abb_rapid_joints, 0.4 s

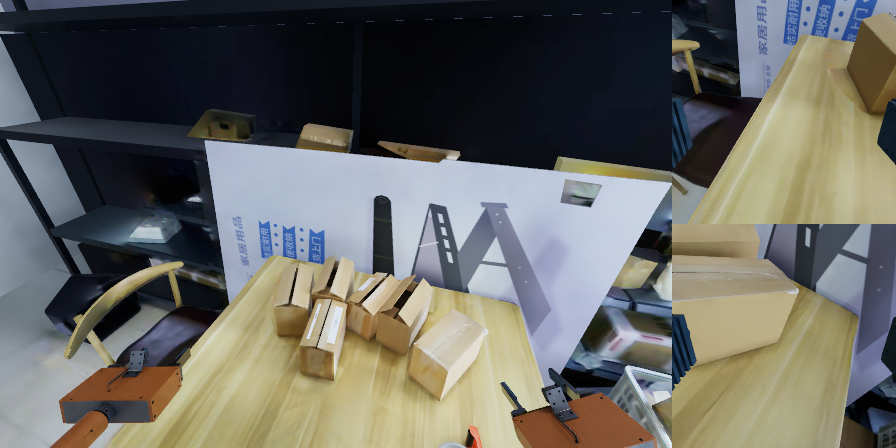R joints 72 -68 -81 -129 15 41 -9, 392 -387 210, 95 1 -32, 11 -95 30, 88. L joints -69 -88 107 -139 20 51 -17, 464 382 201, 93 -2 -36, -1 -100 4, 88. Torso joints 200. Base. Head 0 30. Camera 50 0 775, 87 0 -50, 0 -100 0
T_ROB_R: MoveAbsJ [72.2,-67.8,-80.9,-129.3,15.3,40.8,-8.5], vmax, fine, tool0;
T_ROB_R: g_MoveTo 88.0;
T_ROB_L: MoveAbsJ [-69.0,-87.6,106.5,-139.4,19.7,51.4,-17.0], vmax, fine, tool0;
T_ROB_L: g_MoveTo 88.0;
Set_torso [199.8];
Set_base [0.0,0.0,0.0];
Set_head [0.0,30.0];

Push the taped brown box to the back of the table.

Set_base [18.9,-3.8,0.9];
